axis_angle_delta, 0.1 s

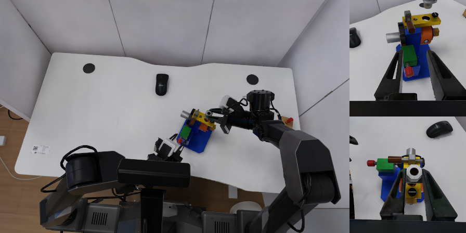R 364 -146 199, 30 79 -53, 93 -36 -1, 22. L 268 -41 167, 83 -49 -27, -51 -86 0, 33. Camera 40 -35 947, 37 2 -93, 9 -100 1

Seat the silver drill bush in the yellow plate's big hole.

right position: 0.0 0.4 -0.7; rotation: 0.88 -0.16 0.44 1.1; gripper: 1.1
left position: 0.0 0.0 0.0; gripper: 3.3
